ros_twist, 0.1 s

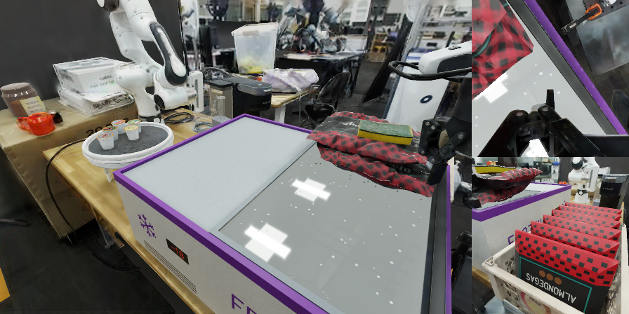R 264 198 330, -8 -4 -100, -91 40 5, 62. Camera 258 629 553, 68 -53 -50, -62 -78 -1

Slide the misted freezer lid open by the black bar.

twist: {linear: {x: -0.011, y: 0.027, z: -0.016}, angular: {x: 0.06, y: -0.05, z: 0.73}}
gripper: {position: 0.059}
